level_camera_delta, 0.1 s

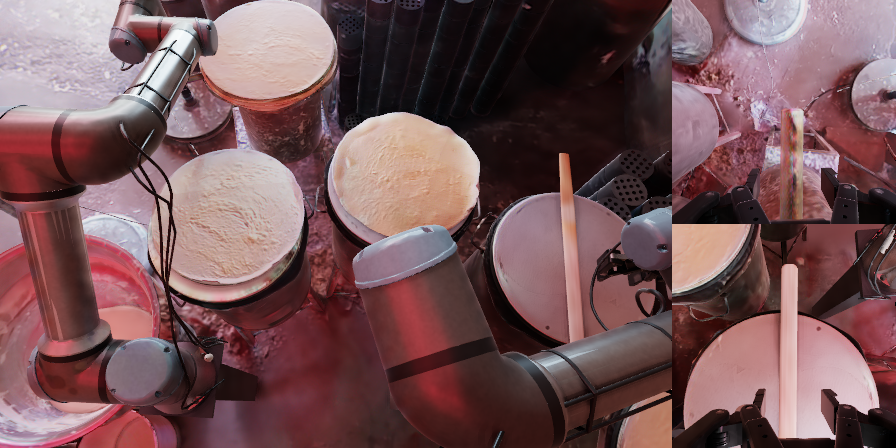R 558 792 224, -1 100 -4, -99 0 14, 56. L -424 951 837, 4 100 1, -30 0 95, 62. Camera 1775, 1 92 39, 100 -1 0

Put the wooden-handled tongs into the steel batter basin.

R500500500500500500501 L499497499500500500501
